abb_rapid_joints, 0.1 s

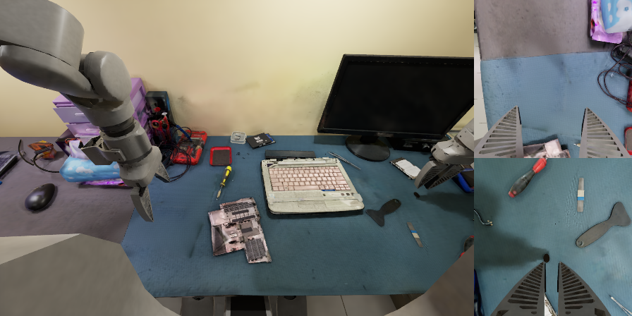R joints 60 -70 -159 -71 -79 65 -12, 253 -583 61, 0 0 -100, 11 99 1, 22. L joints -76 60 157 -146 132 -53 38, 171 245 116, 0 0 -100, 100 -9 0, 114. Base. Head 0 44. Camera -119 24 571, 70 0 -72, 0 -100 -1
T_ROB_R: MoveAbsJ [59.7,-70.0,-158.9,-70.9,-79.3,65.4,-12.4], vmax, fine, tool0;
T_ROB_R: g_MoveTo 22.4;
T_ROB_L: MoveAbsJ [-75.9,60.4,157.3,-146.2,132.3,-52.9,38.0], vmax, fine, tool0;
T_ROB_L: g_MoveTo 114.4;
Set_base [0.0,0.0,0.0];
Set_head [0.0,44.5];

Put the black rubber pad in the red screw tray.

T_ROB_R: MoveAbsJ [59.7,-70.0,-159.2,-70.5,-80.4,65.0,-13.6], vmax, fine, tool0;
T_ROB_R: g_MoveTo 22.7;
T_ROB_L: g_MoveTo 115.3;
Set_base [-0.2,0.1,0.0];
Set_head [0.0,44.3];
